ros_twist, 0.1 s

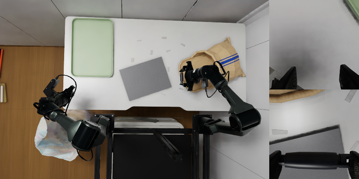R 274 -149 116, -3 27 -96, -100 -4 2, 71. L 156 489 139, 20 -14 -97, 74 -62 25, 43. Camera 160 190 1116, 4 -6 -100, 2 -100 6

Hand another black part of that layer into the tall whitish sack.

right_twist: {linear: {x: -0.016, y: 0.102, z: 0.018}, angular: {x: 0.26, y: -0.03, z: 0.26}}
right_gripper: {position: 0.030}
left_twist: {linear: {x: 0.080, y: -0.117, z: 0.031}, angular: {x: -0.14, y: -0.19, z: -0.29}}
left_gripper: {position: 0.044}
